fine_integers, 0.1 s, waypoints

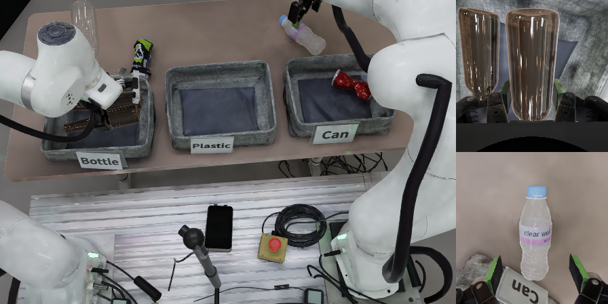R 621 -301 95, 0 0 -100, 66 -75 0, 87. L 336 272 83, 0 0 -100, -99 -16 1, 52. Camera -188 -17 1033, 39 -3 -92, -7 -100 0
62137,-30096,9534,-29349,-11145,67,8679,33581,27165,8297,23850,-20351,-7,5201

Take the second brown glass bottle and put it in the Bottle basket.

62078,-30318,9608,-29360,-11094,47,8651,33786,27194,3369,23875,-20397,81,1747
